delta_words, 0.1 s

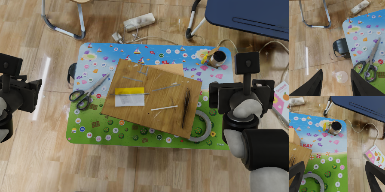R 231 489 188, 17 68 71, 98 -22 -3, 89. L -315 527 213, 6 67 74, 96 16 -23, 41. Base. Camera 732, 0 95 31, 100 0 0

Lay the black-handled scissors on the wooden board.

R right 0 L right 4 down 26 near 7 tipnear 1 cw 4 open 1 B500500500
